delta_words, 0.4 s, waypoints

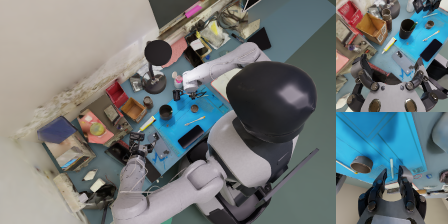R 158 1253 460, 18 98 3, -12 -1 99, 29. L -136 1089 153, 9 62 78, 99 0 -12, 120. Camera 1296, -1 96 27, 100 1 0

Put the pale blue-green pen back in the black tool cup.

R left 4 near 2 tipaway 0 open 1 L right 0 tipaway 0 open 1
